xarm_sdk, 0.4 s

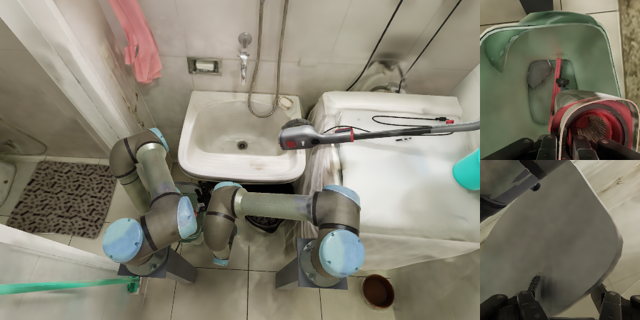R 417 227 518, 78 58 -24, 47 -29 83, 60. L 312 334 344, -1 3 -100, 12 99 3, 13. Camera -136 -25 1857, 48 2 -88, 6 -100 1
right.set_servo_cartesian([416.6, 226.8, 518.0, 106.4, -30.0, 118.1])
right.set_gripper_position(581)
left.set_servo_cartesian([312.3, 333.9, 344.4, 178.3, -0.5, 173.0])
left.set_gripper_position(130)

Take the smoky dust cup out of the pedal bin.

right.set_servo_cartesian([416.7, 226.7, 518.0, 106.3, -30.0, 118.0])
right.set_gripper_position(587)
left.set_servo_cartesian([315.4, 331.3, 438.1, 178.6, -0.5, 173.0])
left.set_gripper_position(0)
